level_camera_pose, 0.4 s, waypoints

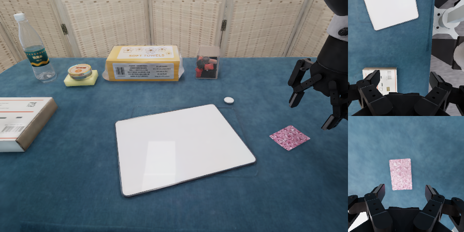R 290 252 307, 0 100 0, 40 1 -92, 70. L -250 41 236, 2 100 -4, -2 -4 -100, 85. Camera 342, 0 65 76, 100 0 0
R572563327500600500540501408070 L437510309502600496498496400085

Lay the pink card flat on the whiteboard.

R573581330500600500548500412070
